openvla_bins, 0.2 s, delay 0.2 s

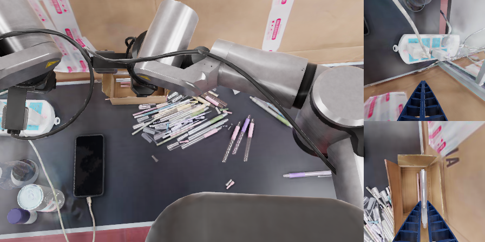R -101 -115 752, -29 1 96, -2 -100 0, 9. L -353 -74 690, -44 22 87, -90 -7 -43, 0. Camera 797, 0 -30 -95

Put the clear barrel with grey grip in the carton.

128 131 143 128 128 128 0 128 128 128 128 128 128 0
